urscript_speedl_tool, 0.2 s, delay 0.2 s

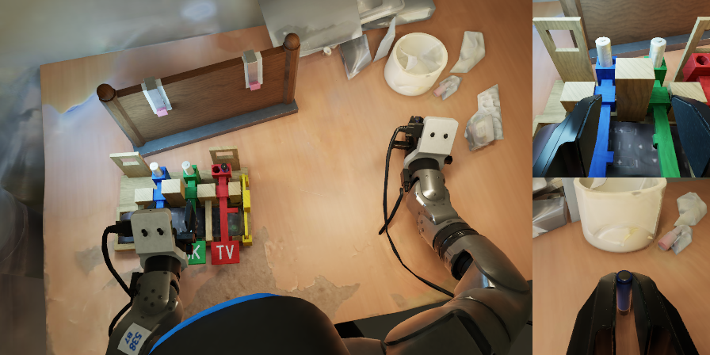R 276 652 348, 10 26 96, 99 -1 -10, 9. L -149 603 171, -5 40 91, 100 -1 6, 50. Camera 687, 0 94 34, 100 0 0

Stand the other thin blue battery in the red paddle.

speedl(in_tool([0.048, 0.002, -0.013, 0.00, 0.00, 0.00]), a=5) # right
rq_move(255) # right
speedl(in_tool([0.000, 0.000, 0.000, 0.00, 0.00, 0.00]), a=5) # left
rq_move(99) # left
